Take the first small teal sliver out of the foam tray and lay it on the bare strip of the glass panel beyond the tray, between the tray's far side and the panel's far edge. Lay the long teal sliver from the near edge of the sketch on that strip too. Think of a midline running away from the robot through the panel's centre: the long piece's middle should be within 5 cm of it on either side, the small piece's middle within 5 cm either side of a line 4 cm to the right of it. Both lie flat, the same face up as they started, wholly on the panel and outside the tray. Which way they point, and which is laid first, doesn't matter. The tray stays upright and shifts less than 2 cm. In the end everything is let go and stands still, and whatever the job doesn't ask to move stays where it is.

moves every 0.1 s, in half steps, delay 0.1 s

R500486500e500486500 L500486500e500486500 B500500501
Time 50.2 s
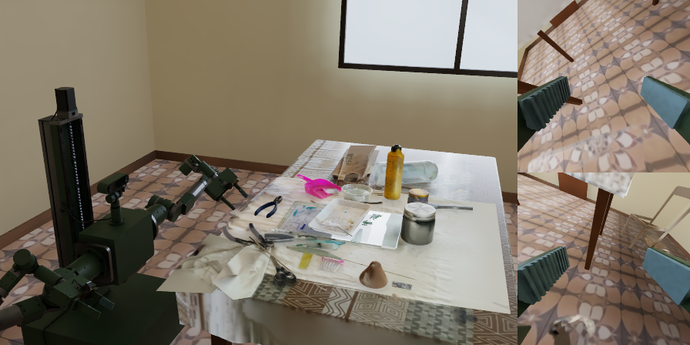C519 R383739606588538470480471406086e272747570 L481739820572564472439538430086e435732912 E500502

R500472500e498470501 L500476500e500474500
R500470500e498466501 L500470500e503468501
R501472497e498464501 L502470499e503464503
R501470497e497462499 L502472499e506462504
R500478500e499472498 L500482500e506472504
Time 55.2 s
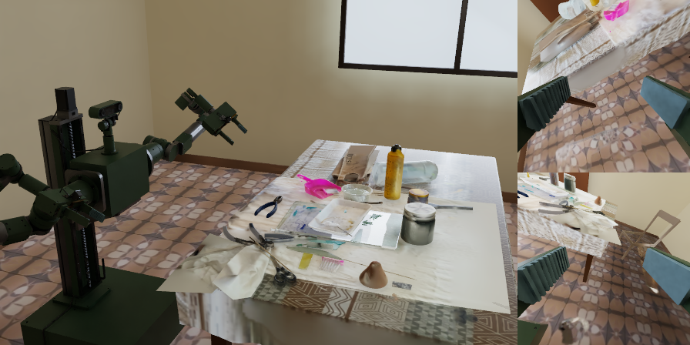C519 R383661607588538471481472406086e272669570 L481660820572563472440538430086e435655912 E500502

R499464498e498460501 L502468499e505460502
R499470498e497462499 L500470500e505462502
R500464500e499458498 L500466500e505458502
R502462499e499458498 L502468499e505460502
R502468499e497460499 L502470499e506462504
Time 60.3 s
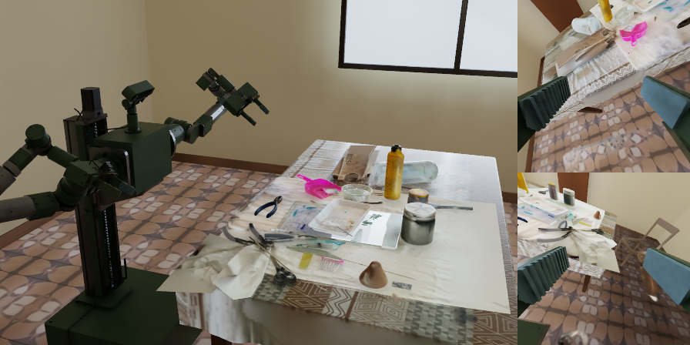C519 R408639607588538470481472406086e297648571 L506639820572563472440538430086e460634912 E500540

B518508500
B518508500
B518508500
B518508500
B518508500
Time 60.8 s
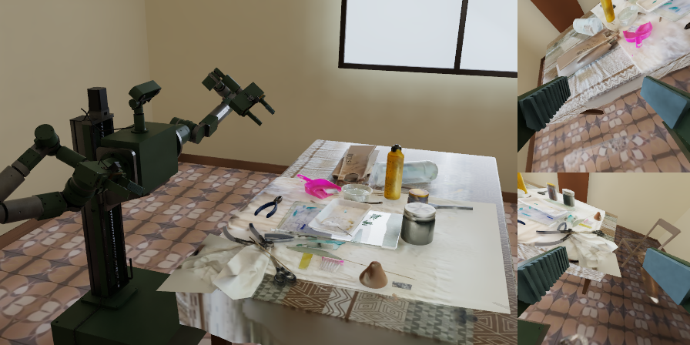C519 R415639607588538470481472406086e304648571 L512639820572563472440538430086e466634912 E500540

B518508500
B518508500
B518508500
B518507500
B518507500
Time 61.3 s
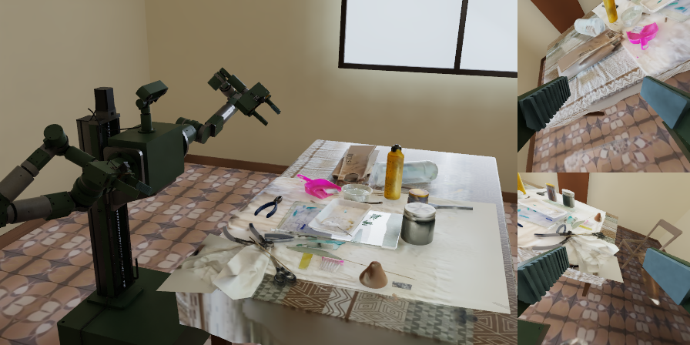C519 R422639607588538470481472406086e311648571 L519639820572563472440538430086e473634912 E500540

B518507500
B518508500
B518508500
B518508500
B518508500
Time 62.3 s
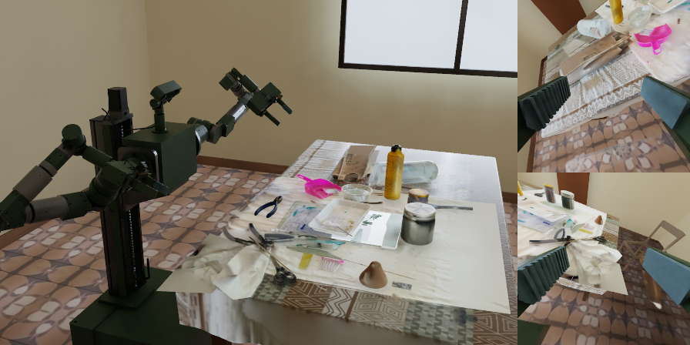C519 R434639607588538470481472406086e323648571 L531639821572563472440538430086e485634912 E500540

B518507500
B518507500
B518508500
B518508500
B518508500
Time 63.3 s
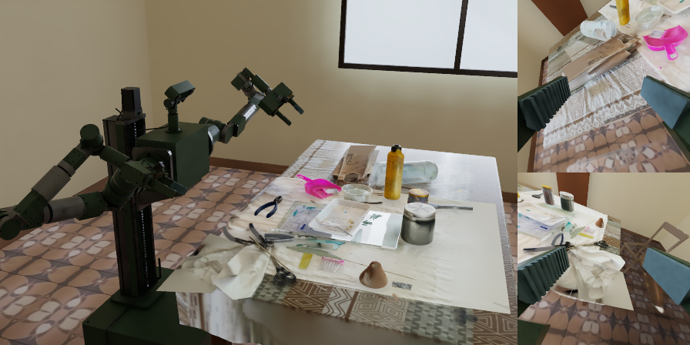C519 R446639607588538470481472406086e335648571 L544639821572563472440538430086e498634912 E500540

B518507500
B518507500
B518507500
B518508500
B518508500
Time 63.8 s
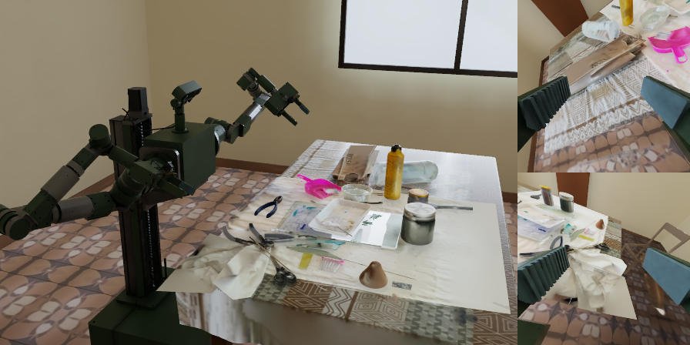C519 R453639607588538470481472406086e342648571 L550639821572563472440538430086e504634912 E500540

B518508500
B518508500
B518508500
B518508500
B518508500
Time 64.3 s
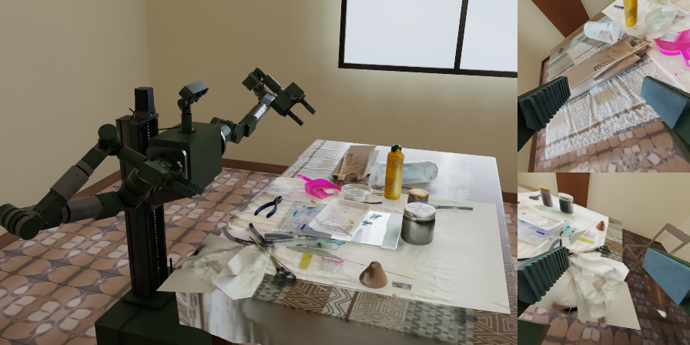C519 R459639607588538470481472406086e348648571 L557639821572563472440538430086e510634912 E500540

B518508500
B518507500
B518507500
B518507500
B518508500
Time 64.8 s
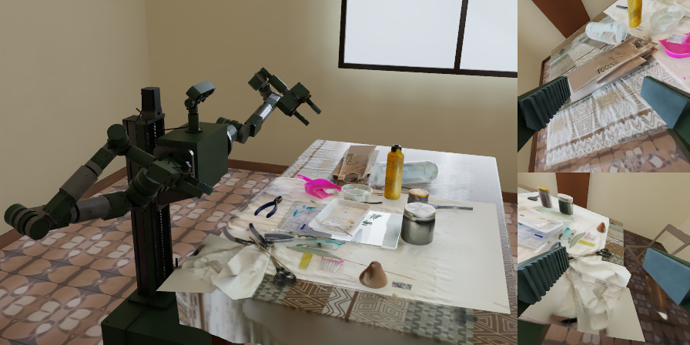C519 R466639607588538470481472406086e355648571 L564639821572563472440538430086e517634912 E500540

B518508500
B518508500
B518508500
B518508500
B518508500
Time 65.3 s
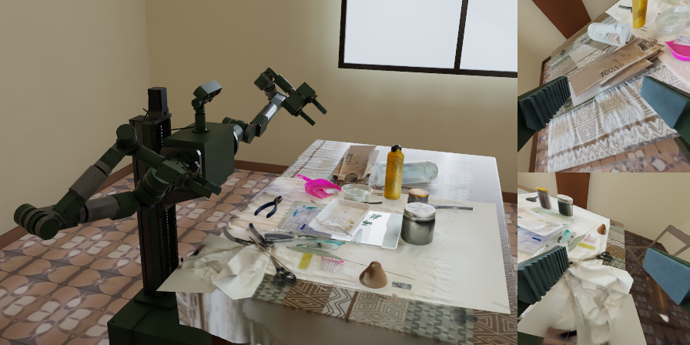C519 R472639607588538470481472406086e361648571 L570639821572563472440538430086e523634912 E500540

B518508500
B518508500
B518507500
B518507500
B518507500
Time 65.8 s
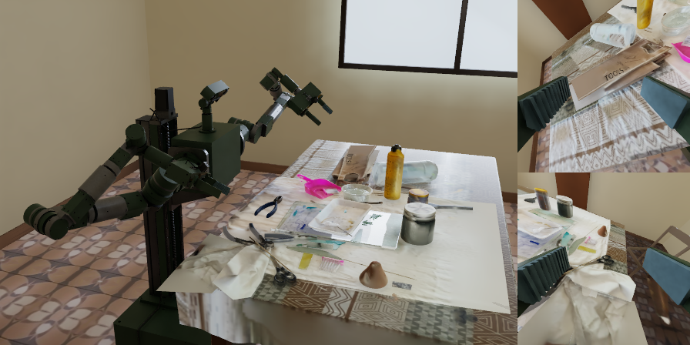C519 R478639607588538470481472406086e367648571 L576639821572563472440538430086e530634913 E500540

B518508500
B518508501
B518508500
B519508500
B519508500
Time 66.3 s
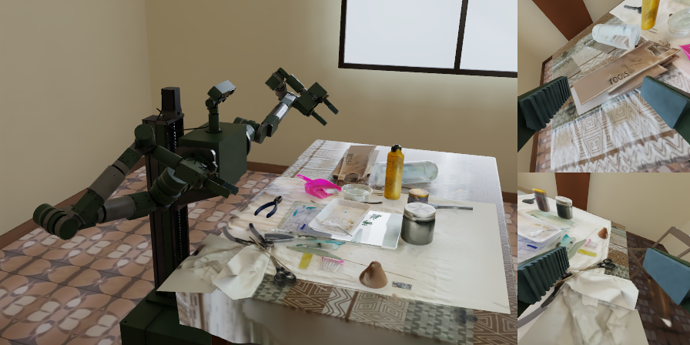C519 R485639607588538470481472406086e374648571 L582639821572563472440538430086e536634913 E500540

B518508500
B518508500
B518508500
B518507500
B518507500
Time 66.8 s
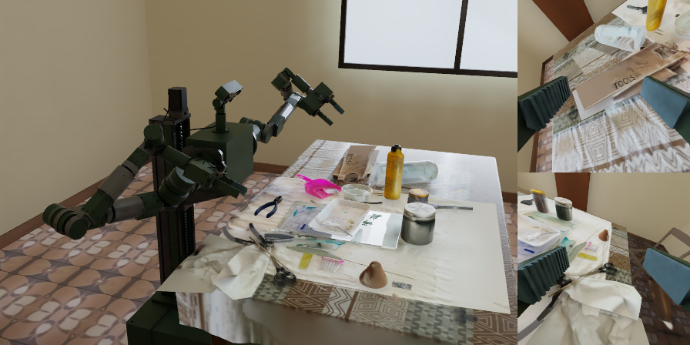C519 R492639608588538470481472406086e381648572 L589639821572563472440538430086e543634913 E500540

B518507500
B518508500
B518508500
B518508500
B518508500
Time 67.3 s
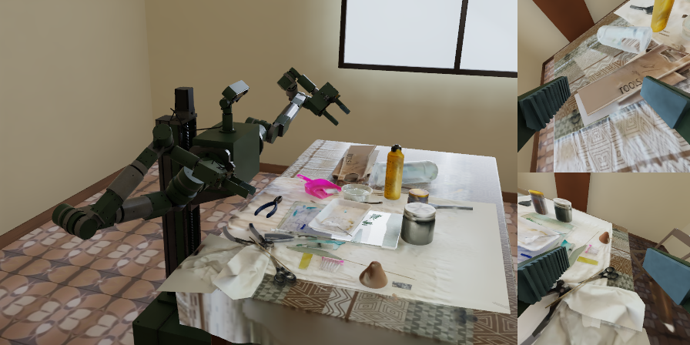C519 R498639607588538470481472406086e386648572 L595639821572563472440538430086e549634913 E500540

B518508500
B518508500
B518508500
B518508500
B518507500
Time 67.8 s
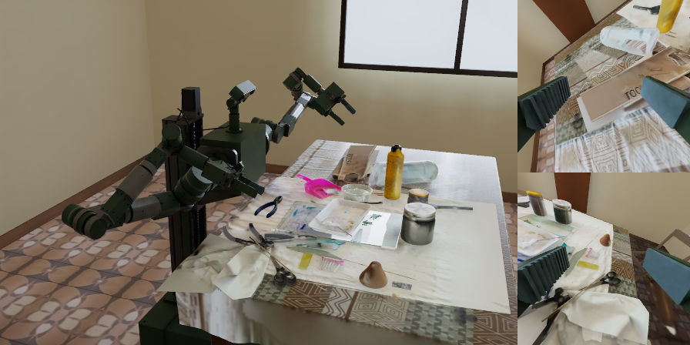C519 R505639608588538470481472406086e393648572 L602639821572563472440538430086e555634913 E500540

B513506500
B509504500
B505502500
hold
hold
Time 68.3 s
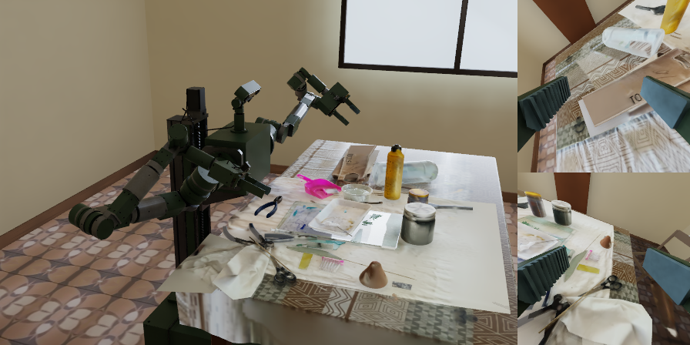C519 R508639608588538470481472406086e397647572 L606639821572563472440538430086e559634913 E500540

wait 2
R505504513499496503500
R510510526498494507500
R516520543495488515500
R522526554492482520500
R526534567491476529488
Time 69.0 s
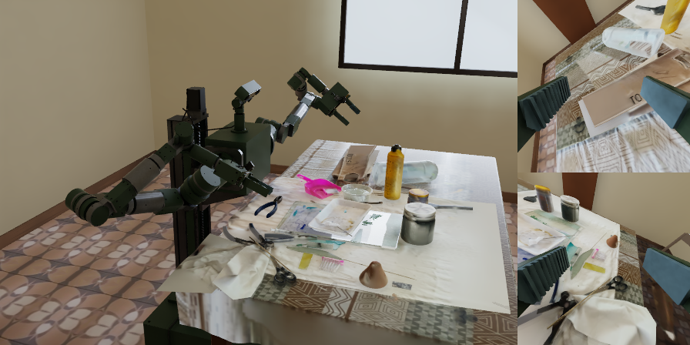C519 R512643616587544477492467406086e395633577 L606639821572563472440538430086e559634913 E500540

R530538576489470534488
R529538573490468536486
R525538570488468538489
R525534568488466538488
R524532566488466538490
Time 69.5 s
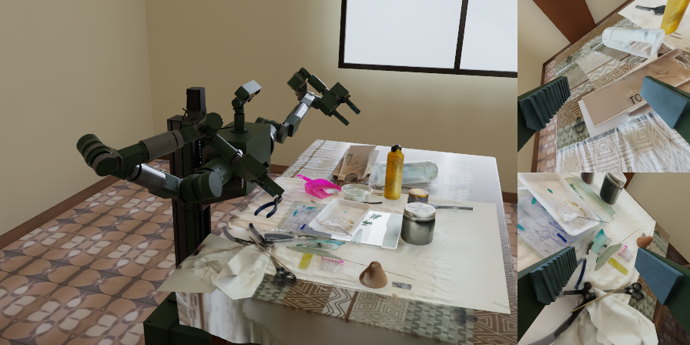C519 R519652636572569496533460415061e405602586 L606639821572563472440538430086e559634913 E500540

R523534564488468538487
R523534562488468538490
R522536560488466536488
R523536562488466536490
R521540563488468538487
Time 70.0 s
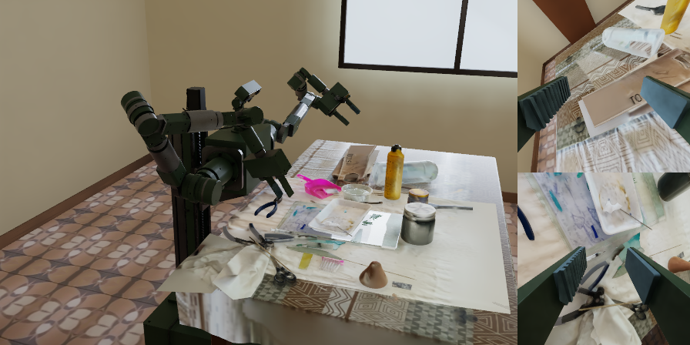C519 R525660652547588505567468433044e432581592 L606639821572563472440538430086e559634913 E500540

R523542564488466538489
R523548568488466538488
R523554568488466536491
R523560568489470534500
R523566568490474531500
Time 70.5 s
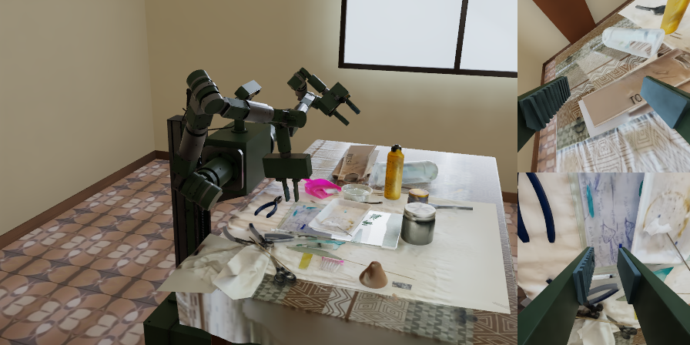C519 R532674671510599503593492464026e476571607 L606639821572563472440538430086e559634913 E500540

R520560555494482519500
R515554541497492510500
R508538529
R504528518
R503512508
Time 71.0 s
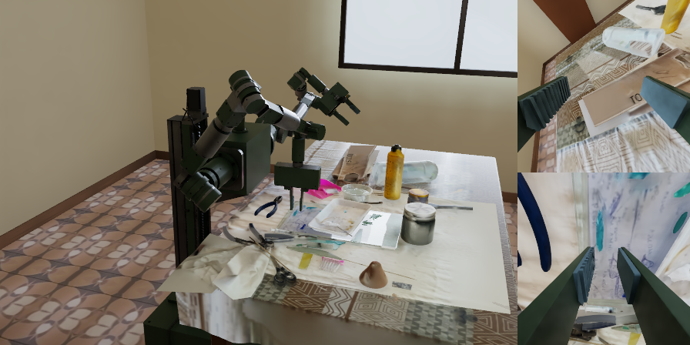C519 R536685682500600501596501473026e498574618 L606639821572563472440538430086e559634913 E500540

hold
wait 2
R501502502
R499502504
R498502505
R499502504
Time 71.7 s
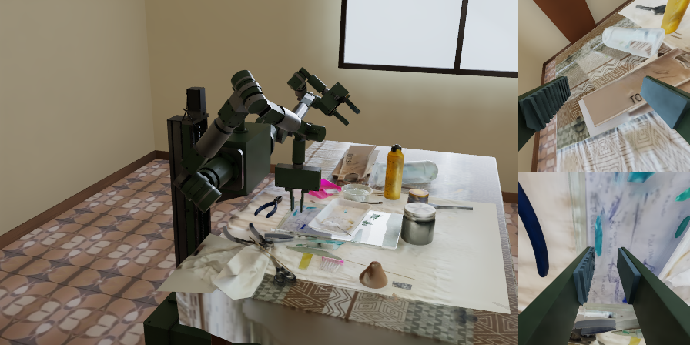C519 R536687683500600501596500472026e499574620 L606639821572563472440538430086e559634913 E500540

R499502504499502498500
R499502504
R499502504
R499502504
R498502507
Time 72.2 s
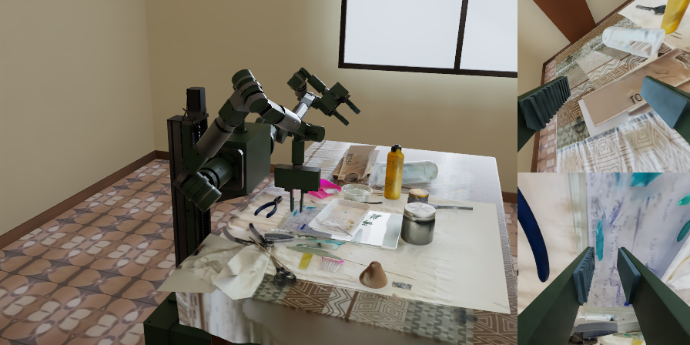C519 R536688684500600500596500471026e499574621 L606639821572563472440538430086e559634913 E500540

R498502507
R499502504
R499502504500502500500
R498502505
R499502504
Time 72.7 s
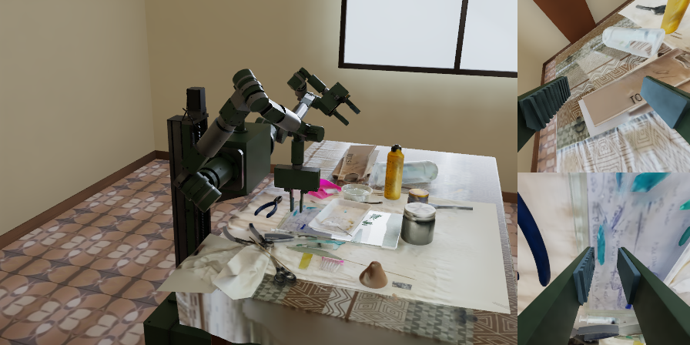C519 R536688685501600500596500471026e500574623 L606639821572563472440538430086e559634913 E500540

R499502504
R499502504
R500502506500502500500
R498502507
R499504504
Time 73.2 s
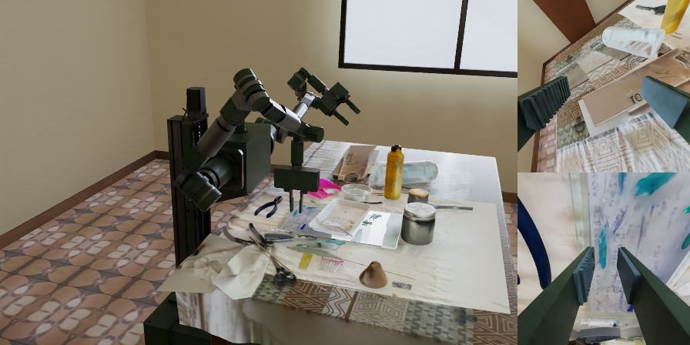C519 R536689687501600500595499470026e501573624 L606639821572563472440538430086e559634913 E500540

R499504504
hold
R498502501
R500504500
hold
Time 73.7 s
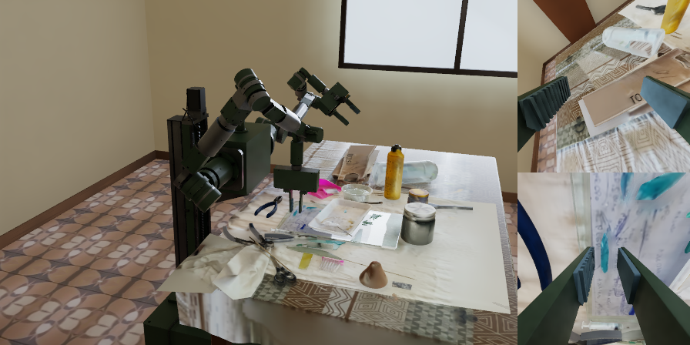C519 R535690687501600500595500470026e501573625 L606639821572563472440538430086e559634913 E500540

R500502500
hold
R500502500
R500504500
hold
R500502500
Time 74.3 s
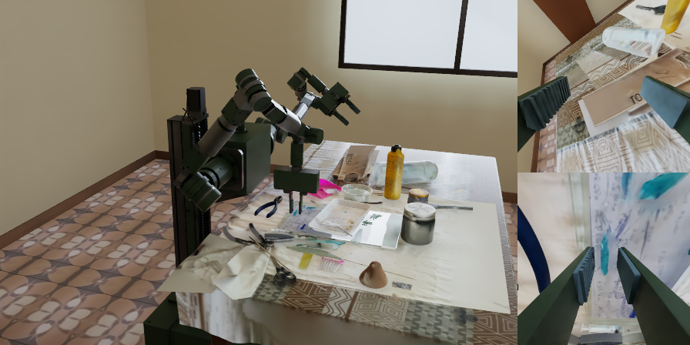C519 R535691688501600500595500470026e502574625 L606639821572563472440538430086e559634913 E500540

R500504500
hold
R500502500
R500504500
hold
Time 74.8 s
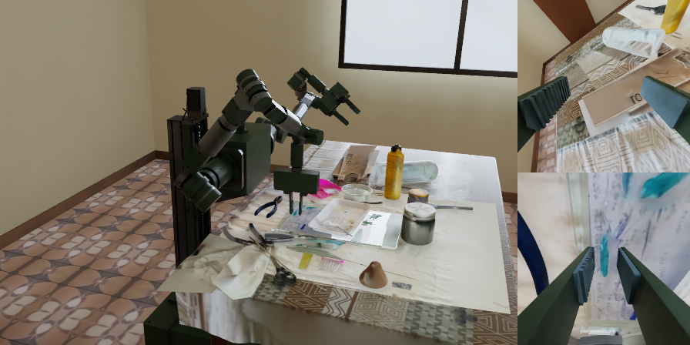C519 R535692688501600500595500470026e502574626 L606639821572563472440538430086e559634913 E500540

R498502501
R500500500
hold
R500498500
R498496501
hold
R500500500500500500481
R500500500500500500481
R500500500500500500495
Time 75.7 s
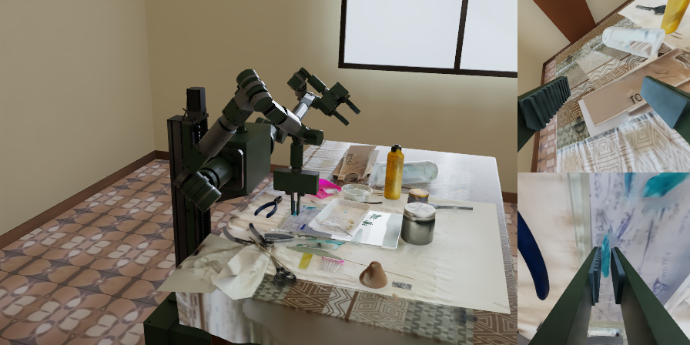C519 R535692688500600500595500470010e503574626 L606639821572563472440538430086e559634913 E500540

hold
hold
hold
R500492500
R500484500
R500472500
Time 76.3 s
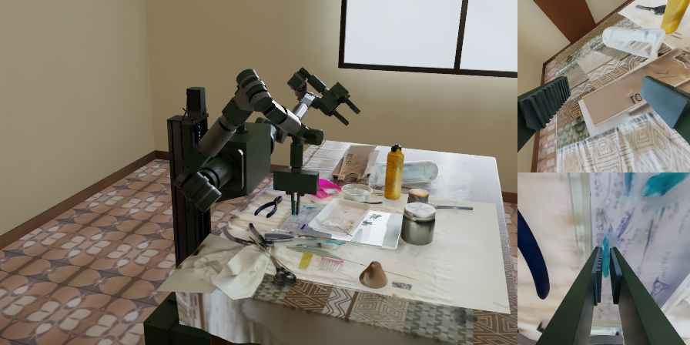C519 R535691687500600500595500470008e502574625 L606639821572563472440538430086e559634913 E500540

R500462500
R500462500
R500464500
R500480500
R502494499
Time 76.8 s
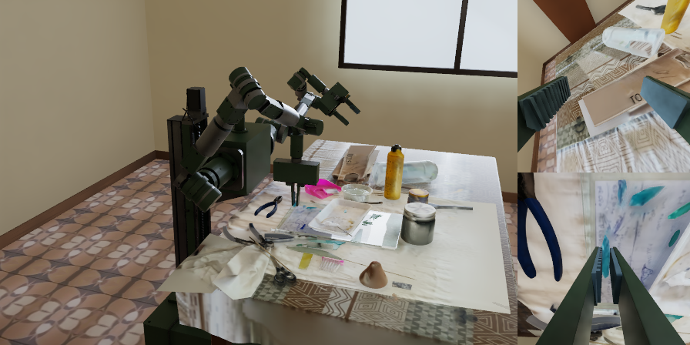C519 R535682687501600500595499470008e498572624 L606639821572563472440538430086e559634913 E500540

hold
hold
R513498495
R527494492
R544490486
R557488481
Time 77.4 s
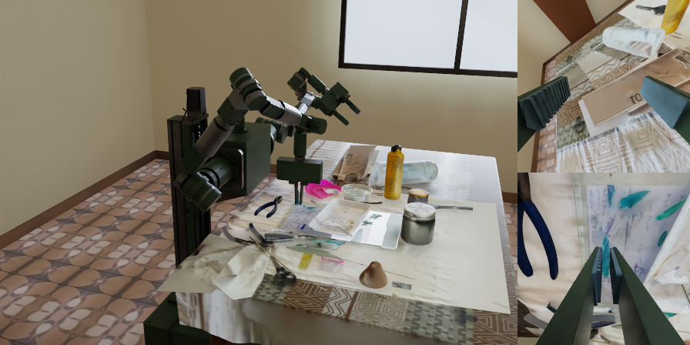C519 R541681686501600500595500470008e500574623 L606639821572563472440538430086e559634913 E500540

R574490475
R588492472
R602496470
R607498466
R609500465
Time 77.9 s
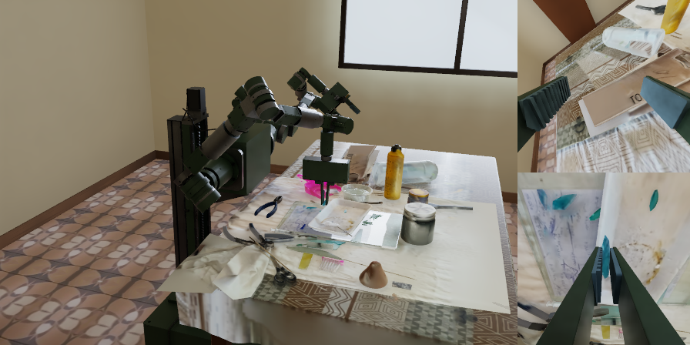C519 R563679679501600501595499470008e509580621 L606639821572563472440538430086e559634913 E500540

R609502465
R607504466
R603504467
R592504473
R582506474
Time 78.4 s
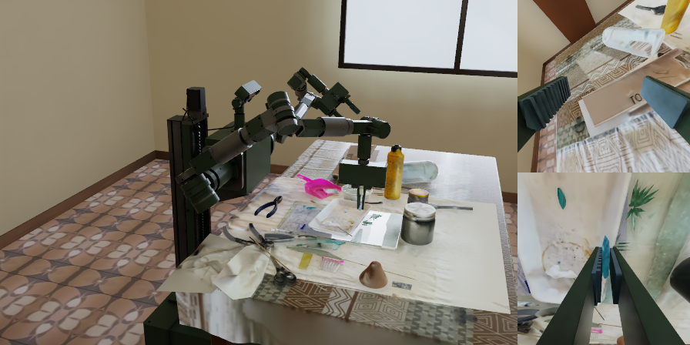C519 R592679669501600501595499470008e523592623 L606639821572563472440538430086e559634913 E500540

R565518481
R550532486
R531542491
R517552494
R508540497
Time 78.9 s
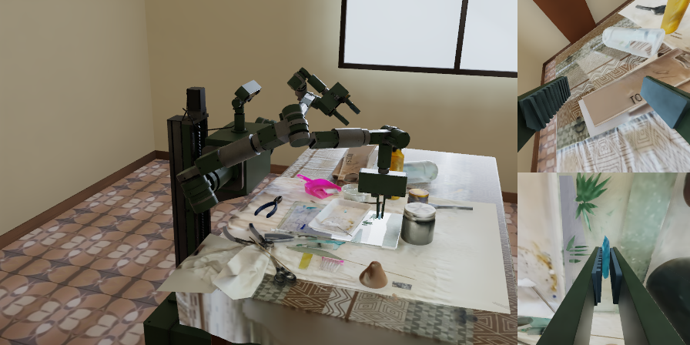C519 R606686665501600501595500469008e532602627 L606639821572563472440538430086e559634913 E500540

R500528500
R500514500
hold
hold
hold
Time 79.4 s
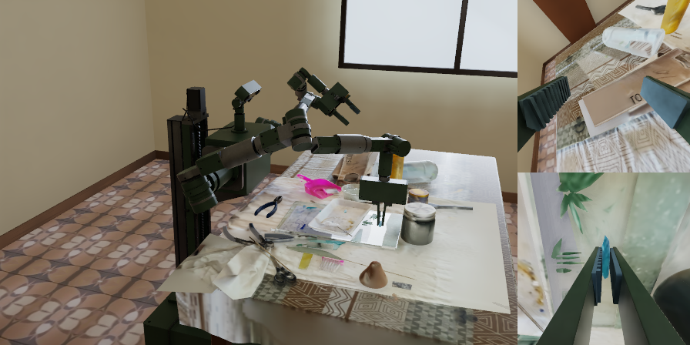C519 R606691665500600501595500470008e533605627 L606639821572563472440538430086e559634913 E500540

R502500499501498502500
R502502499
hold
R500502500
R499504498
R500504500
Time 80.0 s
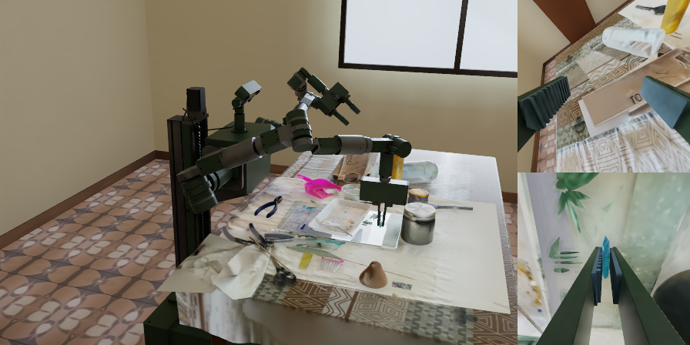C519 R606692664500600501595500470008e534606627 L606639821572563472440538430086e559634913 E500540

R500502500
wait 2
R500498500
R500496500
hold
R500496500500500500516
R500492500500500500516
R499494498500500500506
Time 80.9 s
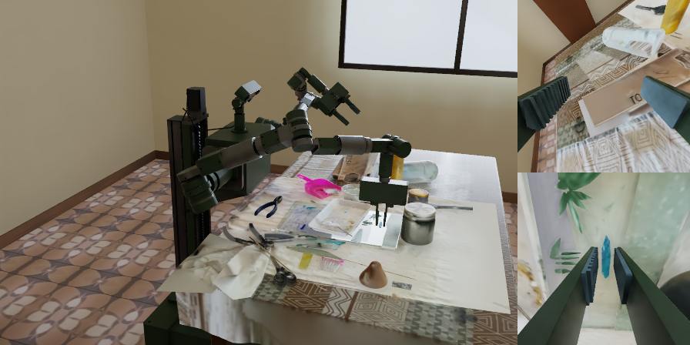C519 R606692664500600501595500470021e534605627 L606639821572563472440538430086e559634913 E500540

hold
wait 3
R499484503
R499470503
R490460508
R482454515
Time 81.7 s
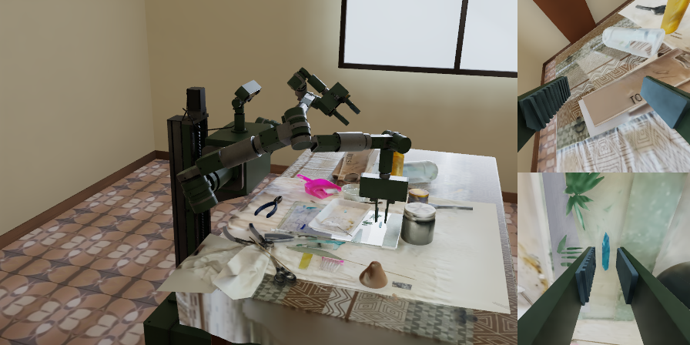C519 R606687664500600500595500470024e532603627 L606639821572563472440538430086e559634913 E500540

R470466528
R457480539
R443490553
R431496563500502500500
R431498561
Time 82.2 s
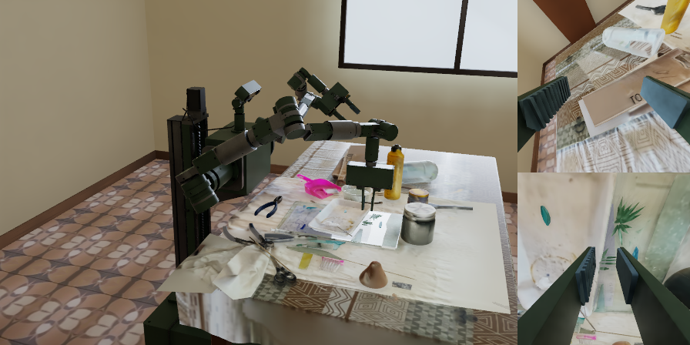C519 R594682675500600500595500469024e527595629 L606639821572563472440538430086e559634913 E500540

R436498557
R452510545
R463520533
R479524518
R490526508
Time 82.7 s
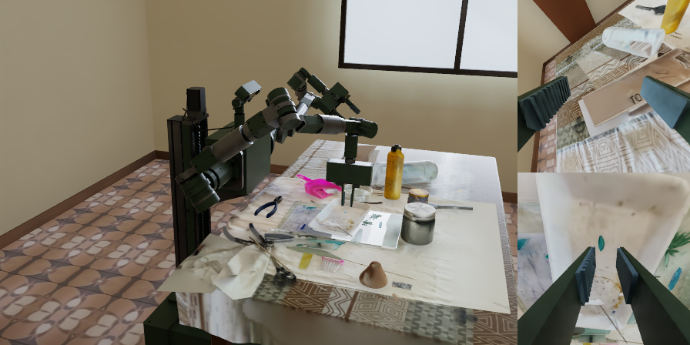C519 R580685688500600501595500469024e524590631 L606639821572563472440538430086e559634913 E500540

R497516503
hold
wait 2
R500502500
R501504502
R501504502
